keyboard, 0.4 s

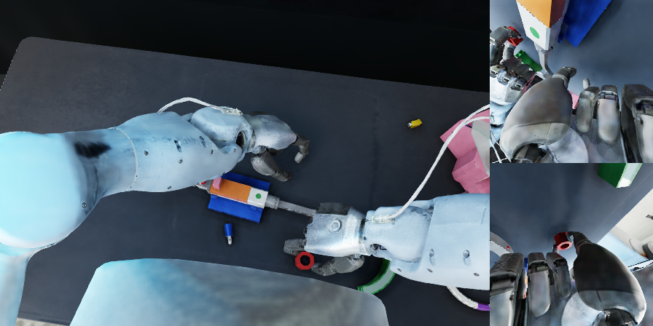R 117 748 69, -17 97 -19, 74 -1 -67, 30, tips -53 -74 198, -51 -111 199, -27 -76 98, -7 -80 92, 11 -87 83. L 97 741 253, 37 88 -29, 48 8 87, 28, tips -47 78 196, -47 114 196, -22 76 100, -3 78 94, 16 85 83. Camera 773, 0 94 33, 100 0 0

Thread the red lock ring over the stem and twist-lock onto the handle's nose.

R> r21 w1 x30 L> z2
